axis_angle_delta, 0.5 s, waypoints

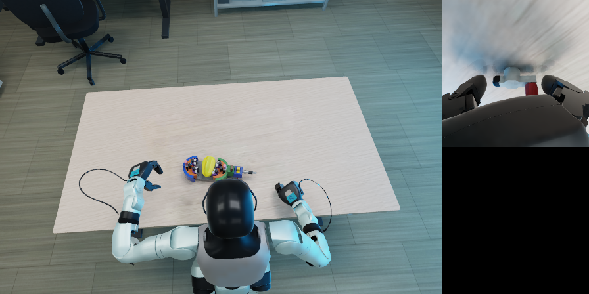R 223 -270 17, 36 -32 -88, 69 73 2, 69, tips -15 41 128, -16 121 126, -47 42 56. L 261 272 174, -3 -49 -87, 100 -7 0, 46, tips 13 52 127, 14 107 131, 46 40 54. Camera -112 27 1105, 47 -1 -88, -5 -100 -2

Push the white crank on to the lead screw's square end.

right position: 0.1 -0.1 -0.2; rotation: -0.28 -0.43 -0.86 0.4; gripper: 4.1; thumb: 0.1 0.9 0.0; index: 0.2 -0.7 0.0; middle: 0.0 0.0 0.0
left gripper: 5.3; thumb: 0.0 0.1 0.0; index: 0.0 -0.1 0.0
